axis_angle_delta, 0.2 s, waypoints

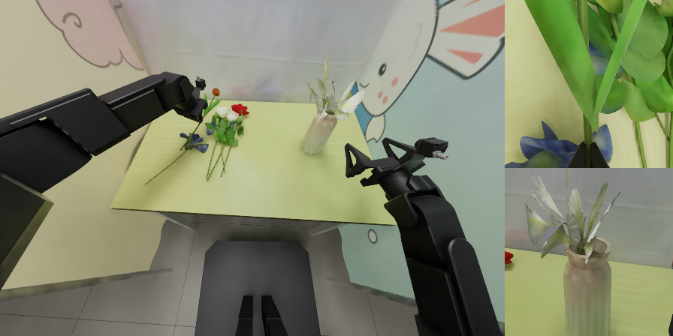R 456 -257 242, 98 18 -9, 18 -98 0, 99. L 680 231 111, 21 -9 -97, -35 -94 1, 2. Base. Camera 217 25 550, 49 0 -87, 0 -100 0

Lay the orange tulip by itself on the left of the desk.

right position: 0.0 0.1 -0.1; rotation: 0.26 0.95 0.15 1.0; gripper: 10.0
left position: 1.3 4.3 0.0; rotation: 0.06 0.24 0.97 7.0; gripper: 0.0
base: 0.0 0.0 0.0
